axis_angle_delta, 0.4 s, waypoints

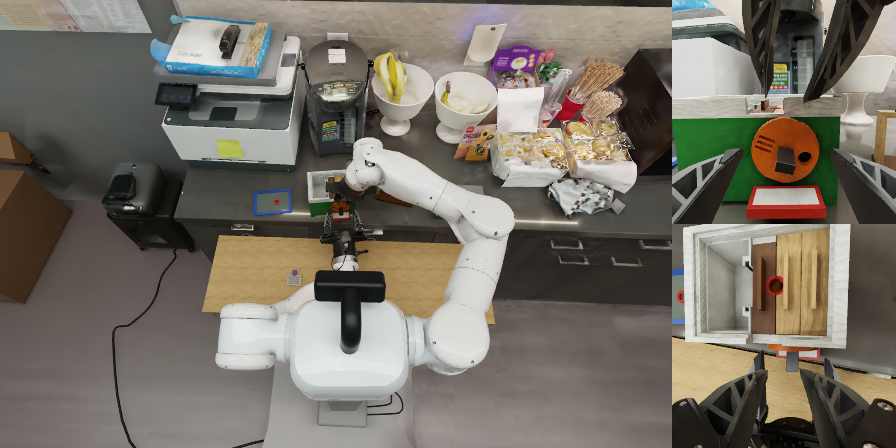R 467 21 117, 15 26 -95, 12 -96 -24, 25. L 460 24 57, 99 9 7, 9 -100 -1, 71. Camera -162 16 1101, 49 2 -87, 3 -100 -1

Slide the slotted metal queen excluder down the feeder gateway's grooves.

right position: 0.0 0.1 1.5; rotation: 0.94 0.33 0.07 0.2; gripper: 2.6
left position: -1.3 0.0 -0.2; rotation: 0.84 -0.22 0.50 0.3; gripper: 7.2
